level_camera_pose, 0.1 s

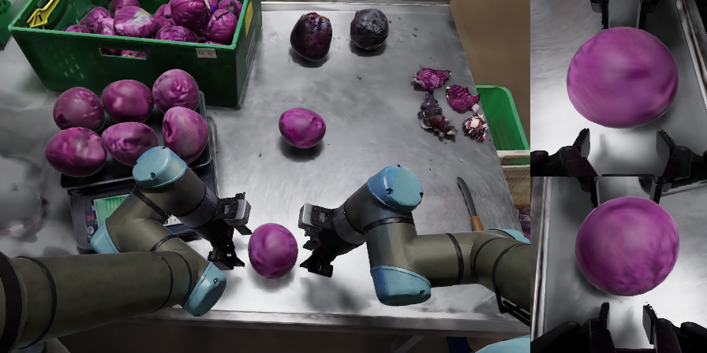R 66 811 341, -38 92 6, 16 0 99, 37. L -74 817 361, 39 92 -5, -14 0 -99, 70. Camera 859, -3 83 56, 100 3 0
R516703335462592506516500599037 L481704340539592495486500401070

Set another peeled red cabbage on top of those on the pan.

R515704335462592506516500599038 L484705340539592495486500401070
